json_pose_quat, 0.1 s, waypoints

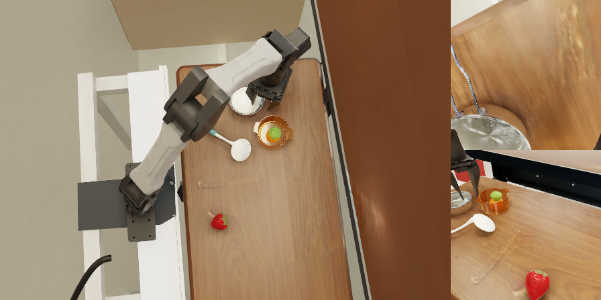R 326 226 34, -2 -2 -100, 90 -43 -1, 40. Camera 200 -189 1298, 2 23 -97, 100 -8 0
{"arm": {"position": [0.326, 0.226, 0.034], "rotation": [0.001, 0.846, 0.533, -0.013], "gripper": 0.040}}

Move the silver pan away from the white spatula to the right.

{"arm": {"position": [0.330, 0.229, 0.026], "rotation": [0.002, 0.847, 0.531, -0.008]}}
